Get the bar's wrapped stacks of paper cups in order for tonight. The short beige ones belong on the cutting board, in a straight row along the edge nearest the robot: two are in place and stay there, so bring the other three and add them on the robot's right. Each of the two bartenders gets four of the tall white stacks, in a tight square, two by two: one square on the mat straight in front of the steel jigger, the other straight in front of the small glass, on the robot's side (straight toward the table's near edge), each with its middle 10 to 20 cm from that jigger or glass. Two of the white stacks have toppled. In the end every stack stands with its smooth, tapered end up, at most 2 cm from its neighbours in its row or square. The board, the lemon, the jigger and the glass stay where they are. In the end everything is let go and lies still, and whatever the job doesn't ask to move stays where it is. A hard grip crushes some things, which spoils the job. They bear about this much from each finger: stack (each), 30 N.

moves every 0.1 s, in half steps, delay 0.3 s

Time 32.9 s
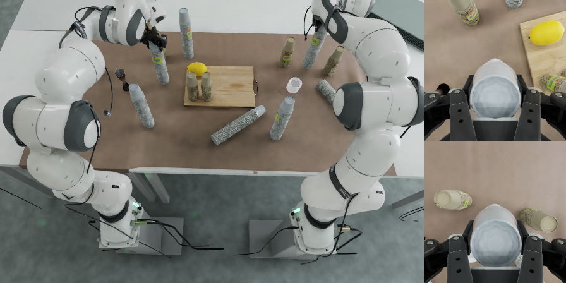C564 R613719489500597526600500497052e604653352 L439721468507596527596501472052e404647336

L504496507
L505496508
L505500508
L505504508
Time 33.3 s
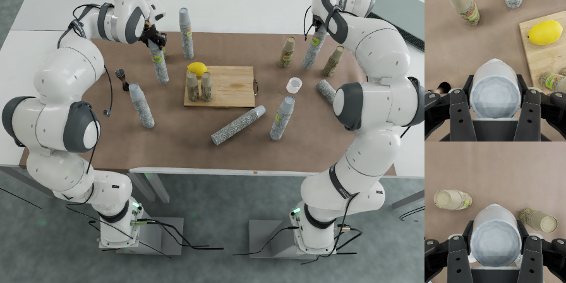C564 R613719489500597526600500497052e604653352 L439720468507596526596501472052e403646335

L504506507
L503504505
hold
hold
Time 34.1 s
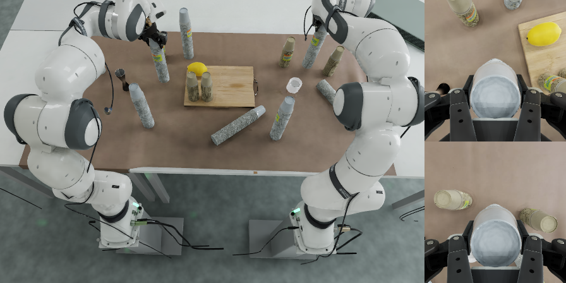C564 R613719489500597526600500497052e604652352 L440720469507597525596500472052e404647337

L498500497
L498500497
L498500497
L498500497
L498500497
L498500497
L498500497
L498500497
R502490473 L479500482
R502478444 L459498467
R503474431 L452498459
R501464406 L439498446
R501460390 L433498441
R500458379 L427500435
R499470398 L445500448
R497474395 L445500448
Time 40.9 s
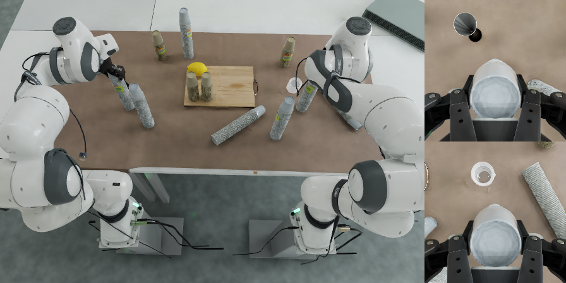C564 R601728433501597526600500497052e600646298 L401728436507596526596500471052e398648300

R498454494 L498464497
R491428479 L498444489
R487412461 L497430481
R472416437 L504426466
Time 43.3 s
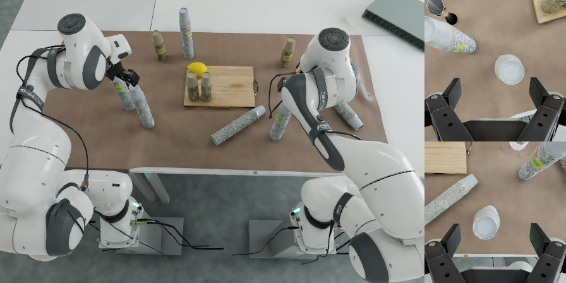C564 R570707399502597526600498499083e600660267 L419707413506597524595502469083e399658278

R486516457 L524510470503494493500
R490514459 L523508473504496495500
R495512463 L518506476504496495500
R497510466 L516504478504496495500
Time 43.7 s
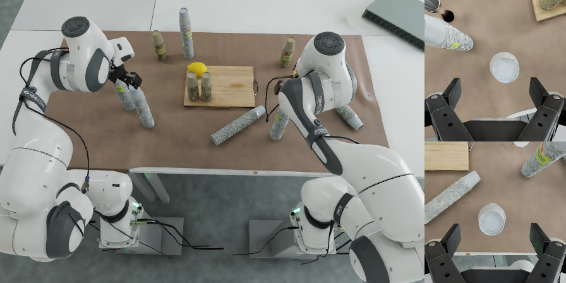C564 R568708397502597526600498499083e600661266 L421709411506597524595502470083e399659277

R498508468 L515502479503496493500
R499508469 L514502481503496493500
R500506471 L514502481503496493500
R501502480 L512502482
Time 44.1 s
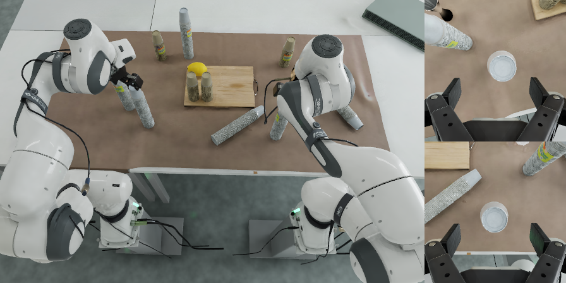C564 R567709396502597526600498498083e601662265 L422710410505597524595502470083e399659276

R501498487 L507502486
R502496496 L502500492
hold
R500500504
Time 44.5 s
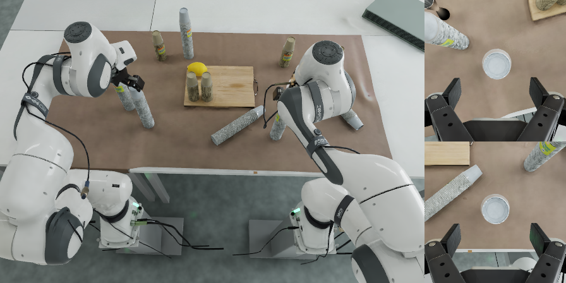C564 R567710392502597526600499497083e602664262 L423710408507597525596501471083e398660274

R499500506 L500500504
R499500506 L502500506
R496500505 L502500506
R496500505 L500500504
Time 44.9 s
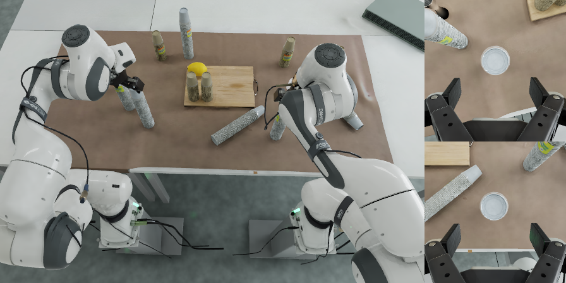C564 R567710391501596527600500497083e602666261 L423710407508596526596500472083e397662273

R496500505 L500500504
R496500505 L500500504
R496500505 L500500504
R496500505 L500500504
R496500505 L500500504
R496498505 L500500504
R498496504 L500500504
R498494504 L502498503
R499494503 L502496503
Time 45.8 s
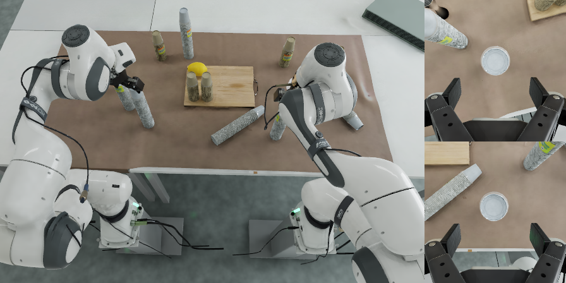C564 R567710392501597526600500497083e603665261 L423710407508596526596500472083e397662273

L501496502
L501496502
hold
hold
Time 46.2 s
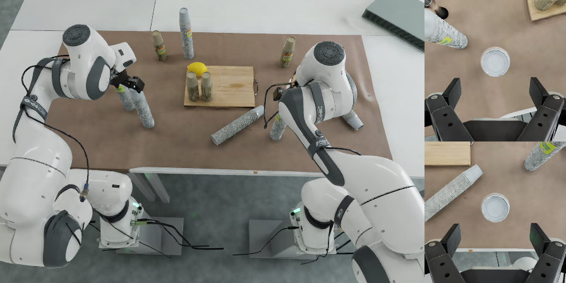C564 R567710392501597526600500497083e602665262 L423710408508596525596500472083e397661273

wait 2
R503530508 L500530504
R503560515 L503558512
R503560515 L503558512
R502576518 L504574514
R500582519 L505582516
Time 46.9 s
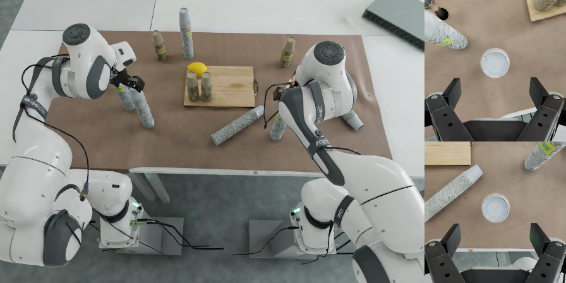C564 R567710392501597526600500497083e602664262 L424710408508596525596499472083e397661274

R499578517 L504578514
R500574514 L505574511
R499556510 L502556506
R499542506 L502540503
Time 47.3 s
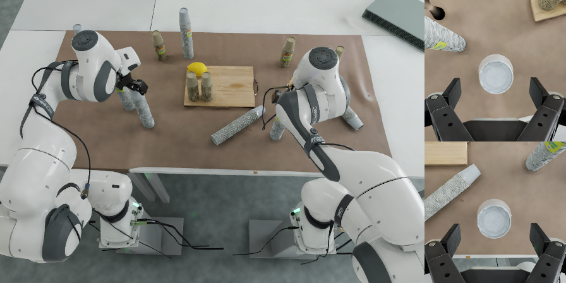C564 R567720395501597525600499497083e602663264 L424720411507597525596500471083e398659277

R498528504 L500526500
R497522502 L502518499
R497516499 L501512497
R497514499 L501512497
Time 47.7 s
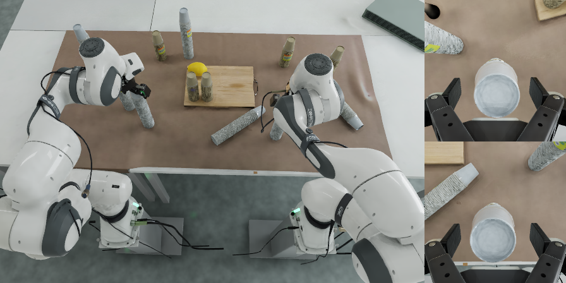C564 R568727397502597525600499497083e602661266 L425727413507597524596500472083e398657279

R497512499 L500510496
R497512499 L500510496
R497512499501500502468 L498510497501500502469
R499512498501500502468 L498506497501500502469
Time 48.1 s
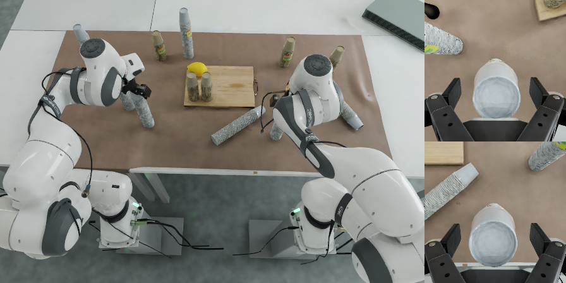C564 R568728397502597525600499497083e601661266 L425728413507597524596500472083e398657279

R501508497501500502468 L498502497501500502469
R502502499502500499484 L496498498501500502486
L496496498
L496496498
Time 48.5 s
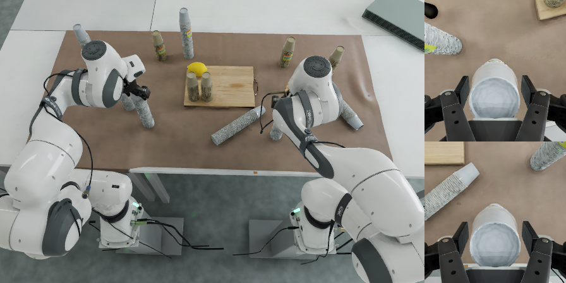C564 R567729398501597525600500497060e601661266 L425730413507597524596500471059e398657279

L496496498
L496496498
L496496498
L494496499
L494496499
L494496499
L496498498
R503486498 L498484497
R503472498 L498472497
R503446498 L498448497
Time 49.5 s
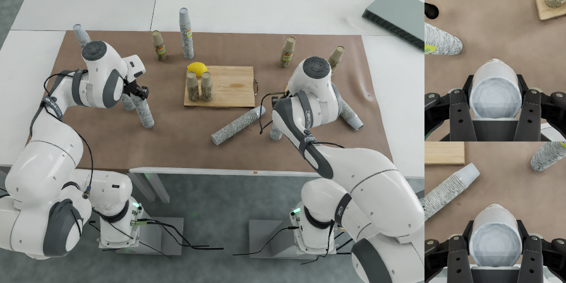C564 R567729398501597525600500497052e601661266 L425729413507597525596501472053e398657279

R503420498 L499426498
R504424500 L499434503
R508442502 L499454506
R513464506 L497478507
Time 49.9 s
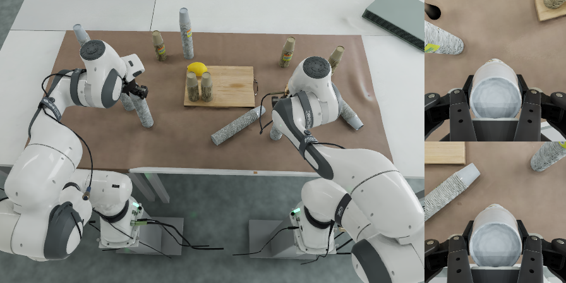C564 R567728397501597526600500497052e601662266 L425726413507596526596501472053e399658277

R516478506 L496492505
R516480506 L496496505
R516480506 L496496505
R513482506 L497496507
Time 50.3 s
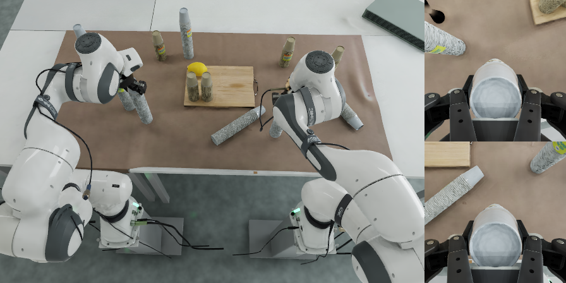C564 R565722397500596526600500498052e602662265 L425720412507596526596501472053e399659276

R512486507 L498498508
R506492506 L498502508
R502498503 L500504507
R499502503 L502504506
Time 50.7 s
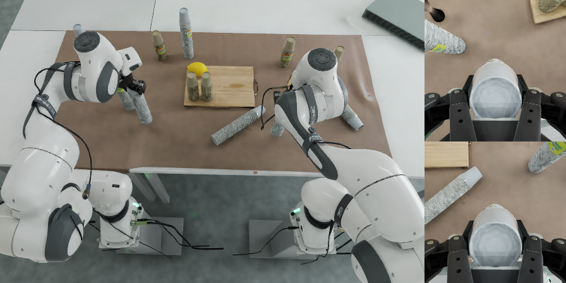C564 R567720397501597526600500497052e601662265 L425719412507596526596500472053e399659277

R498504504 L502502503
R497504502
R497504502
R497504502
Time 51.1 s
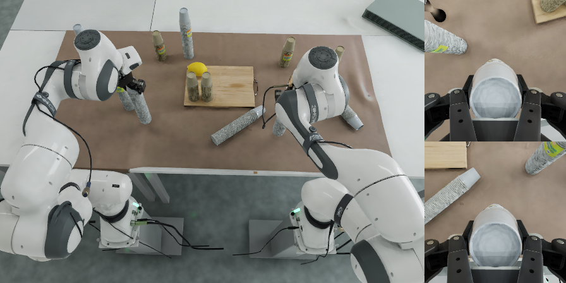C564 R568719397502596526600499497052e601662265 L424719413507597525596501472053e399658278

R497504502 L502500496
R497504502 L502500496
R497504502 L502500496
R497502502 L502500496
R497500502
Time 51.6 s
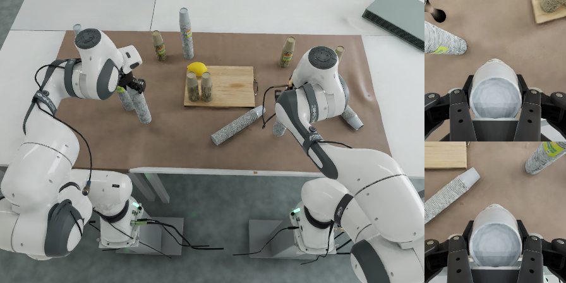C564 R568719397502597526600499497052e601662265 L425719413506597524596501471053e399658279

R497498502
R497498502
hold
hold
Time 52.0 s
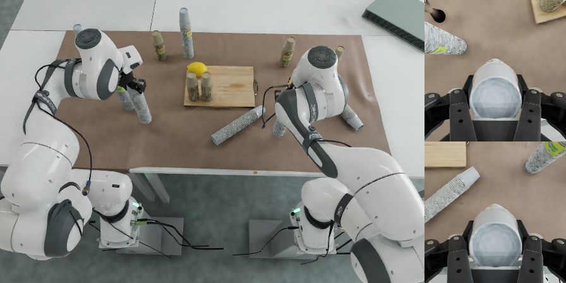C564 R568719397502597525600499497052e601662266 L425719413507597524596501471053e399658279

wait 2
R524500518 L477500505
R548498533501498502500 L454498510
R554498536 L451498513
R569500544 L442500516
R575500547 L436502520
R579498549 L430504524
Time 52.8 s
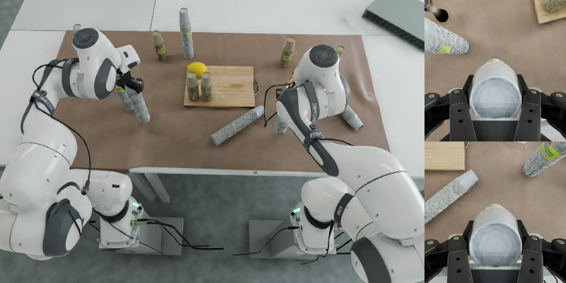C564 R570719399502596526600499498052e601661266 L422719414507597525596501472053e398658279

R583498551 L427508528
R586498552 L430510531
R585498550 L435514532
R580506546 L443522534
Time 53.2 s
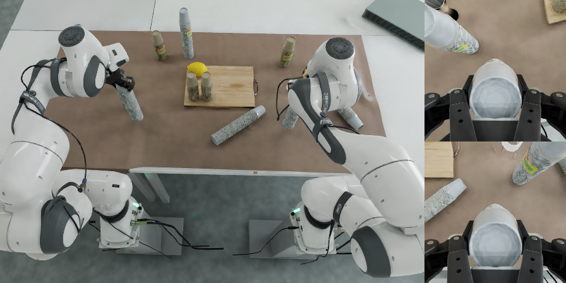C564 R581719406501596526600499498052e601658270 L413718415507597525596500472053e397657279

R571512540 L451526534
R559516533 L458528532
R546522523 L468532528
R531524515 L476534522
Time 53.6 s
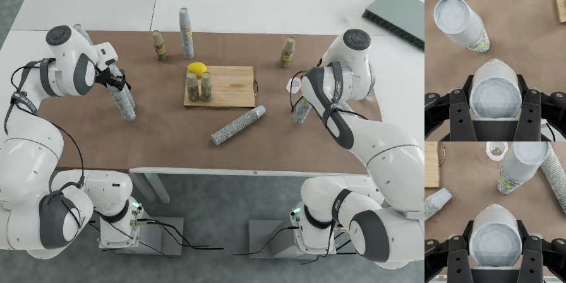C564 R593719413501596526600500498052e600655276 L405719417508597525596500472053e397657280

R523524509 L483532518
R519524504 L484530515
R516518499 L485522514
R514520496 L485520514
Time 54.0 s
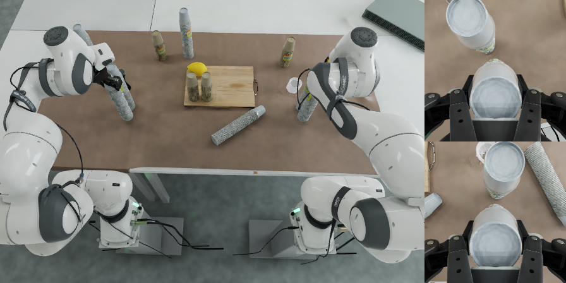C564 R598722417501597526600500498052e600653280 L402722419508597524596499472053e397655282

R512522492 L485522514
R512526492 L485524514
R512528492 L485526514
R512524492 L485522514
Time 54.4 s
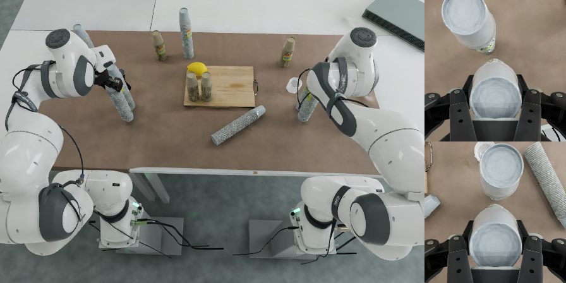C564 R599724418501597525600500498052e600652282 L402725419508597524596499472053e397655283

R512518492 L485518514
R512512492 L486514516
R512510492 L486510516
R512508492 L486510516
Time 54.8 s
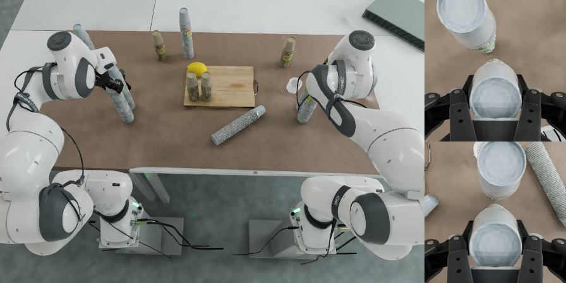C564 R599727418501597525600500498052e600652282 L402727419508597524596500472053e397655283

R509508492 L486510516
R506504491 L487510513
R503500493 L494508509
R498496494 L499504506
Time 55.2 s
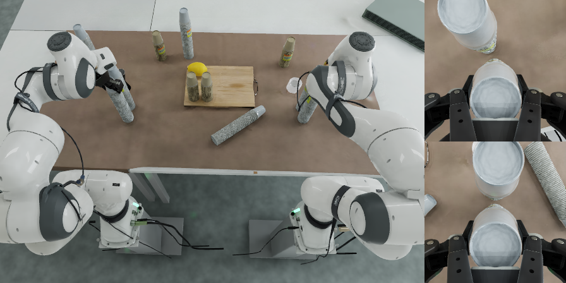C564 R600728418501597525600500498052e600652282 L401727420507597525596500472053e397655283

R498494494 L504498502
R498494494 L504496500
R498494494 L504494500
R498496494 L503494498
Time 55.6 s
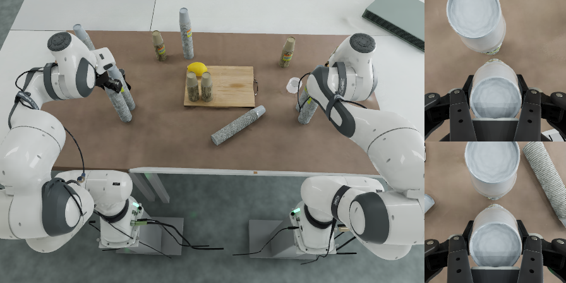C564 R601729418501597525600500498052e600652282 L399729421506597524596501471053e398654285

R498498494 L502494499
R498500497 L502494499
L502494499
L503494498
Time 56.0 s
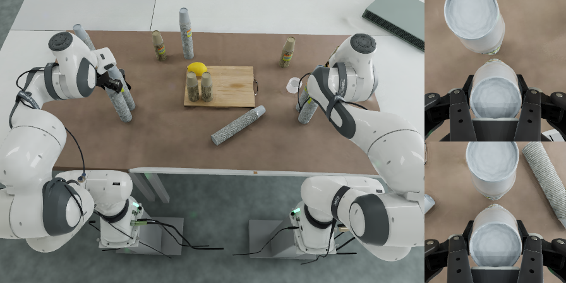C564 R601728418501597526600500498052e600652281 L400729421506597524596501471053e398654285

L503496498
L503498498
L502500496
L502500496
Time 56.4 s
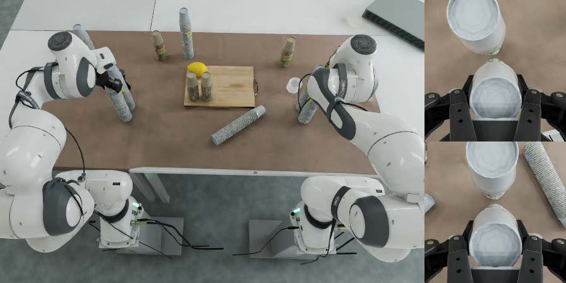C564 R601728417501596526600500498052e600652281 L400729421506597525596501471053e398654285

L502500496
L501500497
L500500496
L500500496
L500500496
R498500501498502501512 L500500496499500498511
R498500501498502501512 L501500497501500497511
R496486498498502501512 L499474491501500497511
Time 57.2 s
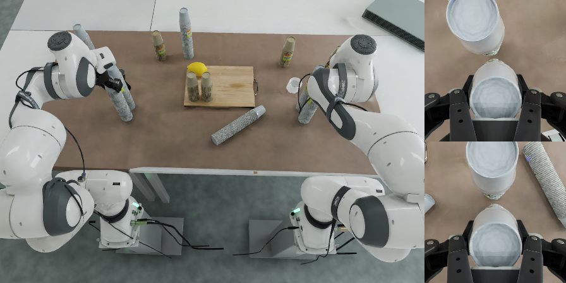C564 R601728417501596526600500498052e600652281 L400728421507597525596501472052e398654285

R497472495 L496448486
R497458492 L495424492497504499500
R497450492 L493408500496506500500
R499456491 L493422507495506503500
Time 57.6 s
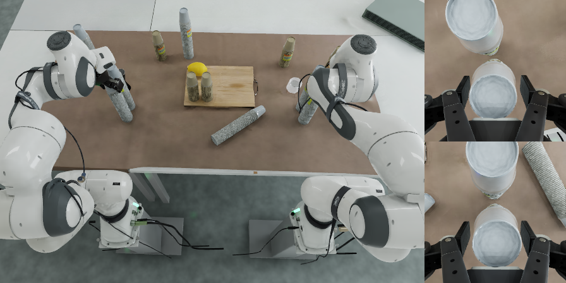C564 R601728417501597526600500498064e600652281 L400727421507597525596500472063e398654285

R504460481498498501500 L495438537489514505500
R512466471496494500500 L498456563484524508500
R515470469496492500500 L498472578479526509500
R531486459496486500500 L504490602478534510520
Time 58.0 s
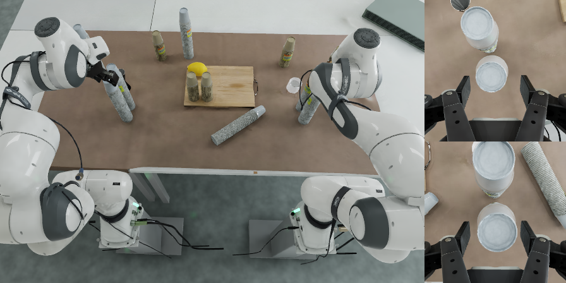C564 R601723416501597525600500498064e600653280 L400714419508597524595500469063e398655284

R542500451494480502500 L511506617476540511520
R536506460496482500500 L509514599480532510519
R543520460497480499500 L512520597482534512506
R548536460499476498500 L513522594484540513500
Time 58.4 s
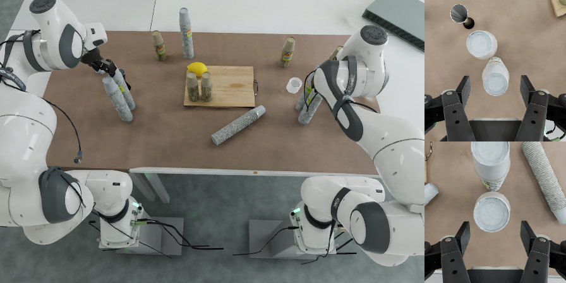C564 R603720412499598522600500503064e601654277 L401706425509598518590500455070e398651293

R557548466503472498500 L517522593487548513500
R562554474509470499500 L520526597488550515500
R561554494518472498519 L523534599489552516500
R556552509523474499519 L527538601491552515500
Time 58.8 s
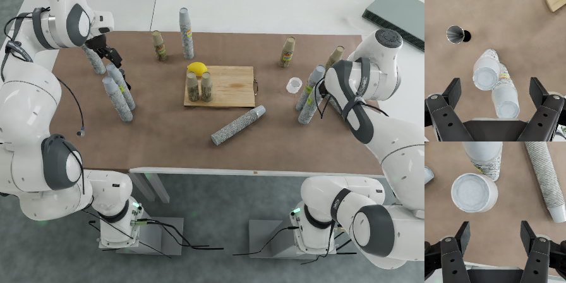C564 R609722407496598519599502514064e602655275 L404707437509599509579498439083e397646310

R550554522525478503519 L529544605491554515500
R547554529527478504507 L531546606492554517500
R546554535527480504500 L532548608491552520500
R545556537524482504500 L534550609491550520500
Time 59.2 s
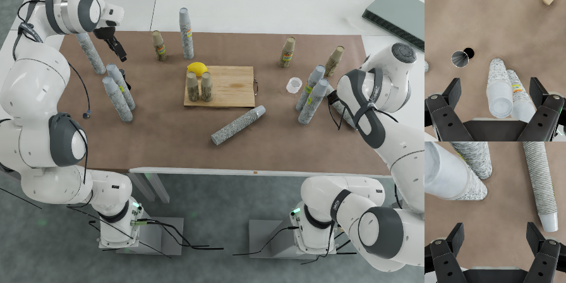C564 R619729407491597524596502527080e605657273 L409709447508600505559499420083e398645324

R533544533516488502500 L528544591493536519500
R533546533513490501500 L528546591493534519500
R537550538510490501500 L529548593494536520500
R537550538509492499500 L526544588496534519500
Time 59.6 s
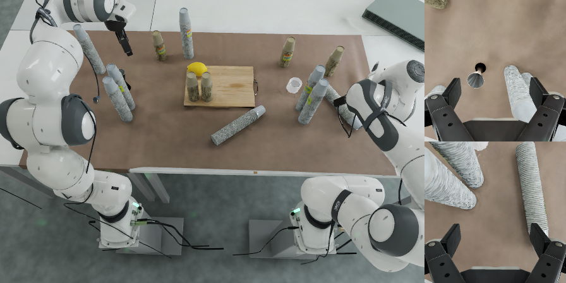C564 R626736411485592536593502536084e610657272 L415713459504600501536500407083e400647338

R538554537507492500500 L531550596496532519500
R538554537504492500500 L532554601497532521500
R537554536506492501500 L533554603497532521500
R538552537504494502500 L536558608498532523500
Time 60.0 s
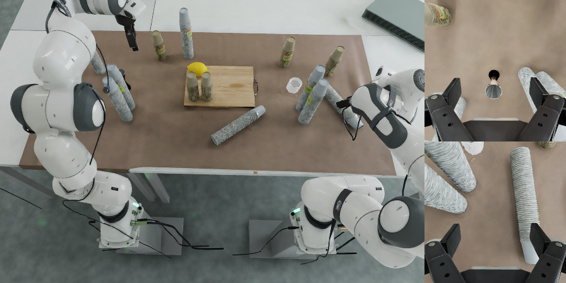C564 R631741414481589541592501540084e615656275 L420716469500600500519500402083e403651350

R539550539504494502500 L537560609498532523500
R542548539504494502500 L539562613499532524500
R534534535 L528554591499524520500
R536534534 L528556591500522522500
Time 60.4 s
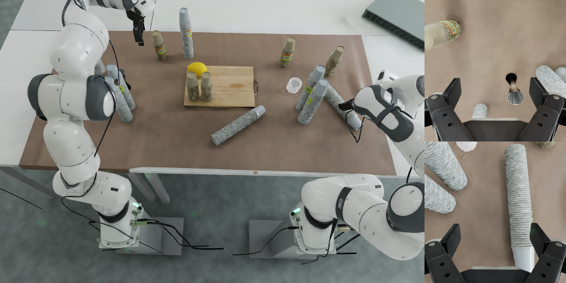C564 R636748417479588543590500544084e620654281 L425720480494600501503501400083e407656362

R536532534502498499500 L526556592501522521500
R536532534 L528556591501524521500
R536532534501496497500 L528558587501522521500
R534528530 L524560577502518518500
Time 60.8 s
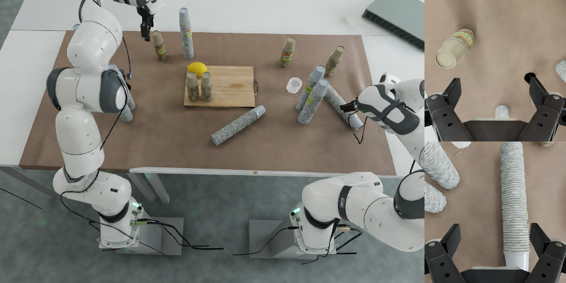C564 R640754420476586544589501546084e624653287 L430725491487599502489500401083e411665373

R531524530 L517560567504514517500
R529522527501500497500 L511556557503510515500
R527518523 L507550548501508513500
R526516521 L505544542501506513500
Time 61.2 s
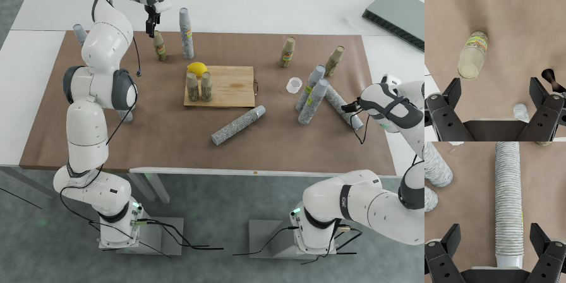C564 R643757422474586544588501548084e628652291 L434729499483598504478500402083e415674382

R523514521501500497500 L505542537501506513500
R523514521 L505544537503504512500
R523514521 L506546534503504512500
R522514519 L505546533503504512500
